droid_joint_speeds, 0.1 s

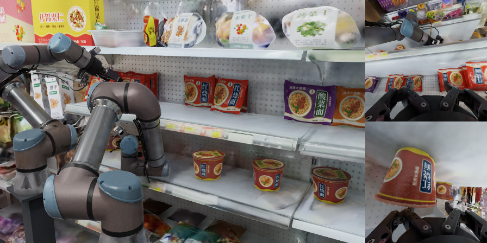R joints 128 -30 92 -230 -76 -12, 530 357 121, 61 77 -19, -80 58 -17, 88. L joints 12 -149 127 -84 -35 -71, 373 241 448, 83 2 -55, -2 100 0, 88. Camera -473 -996 632, 70 68 -24, 70 -72 0

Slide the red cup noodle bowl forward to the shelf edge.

[0.00, 0.02, -0.05, 0.04, 0.00, 0.00, 0.00, 0.00, 0.00, 0.00, 0.00, 0.00, 0.00, 0.00]
